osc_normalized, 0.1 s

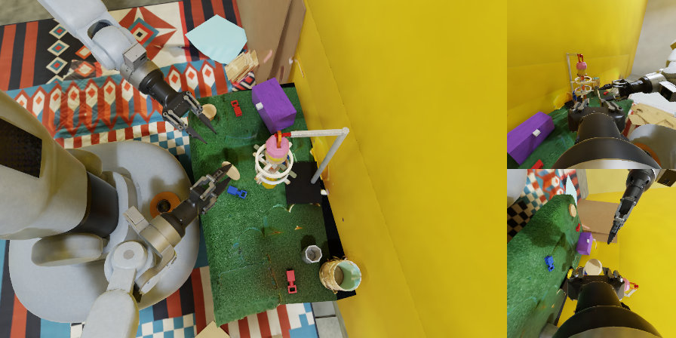R 406 -4 175, 76 61 -25, 14 23 96, 56. L 376 89 213, 59 -73 -34, -78 -63 0, 33. Camera 422 -247 848, 7 34 -94, 98 -19 0

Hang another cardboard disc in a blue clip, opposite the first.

[0.004, 0.057, 0.036, 0.061, -0.087, 0.012, 0.05, 0.002, 0.006, -0.002, -0.002, 0.000, 0.005, 0.30]
